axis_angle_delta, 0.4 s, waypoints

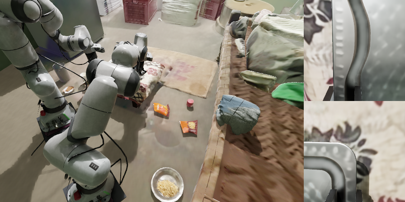R 585 223 190, -6 12 -99, 32 -94 -14, 23. L 371 474 191, 6 -15 -99, 32 -93 16, 24. Camera 73 -608 1008, 41 52 -75, 79 -62 0

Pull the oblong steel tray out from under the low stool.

right position: -0.5 0.5 1.3; rotation: 0.65 0.61 0.47 0.7; gripper: 0.2
left position: -0.7 0.2 1.2; rotation: -0.65 0.15 0.75 0.9; gripper: 0.2
